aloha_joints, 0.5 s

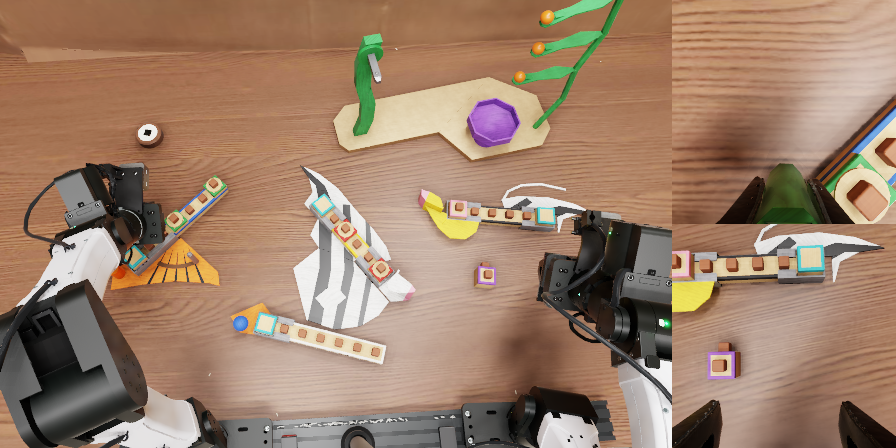R joints -11 50 45 -59 -3 -1, 212 -295 176, 48 -9 -87, -19 -98 0, 57. L joints 21 100 53 -14 11 19, 381 364 58, 50 -1 -86, -1 -100 1, 22. Camera 44 46 888, 34 -2 -94, -6 -100 0
[0.373, 1.748, 0.927, -0.238, 0.187, 0.325, 0.23, -0.194, 0.864, 0.788, -1.027, -0.047, -0.019, 0.61]

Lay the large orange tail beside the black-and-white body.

[0.375, 1.638, 1.123, -0.567, 0.297, 0.536, 0.00, -0.194, 0.864, 0.788, -1.027, -0.047, -0.019, 0.61]
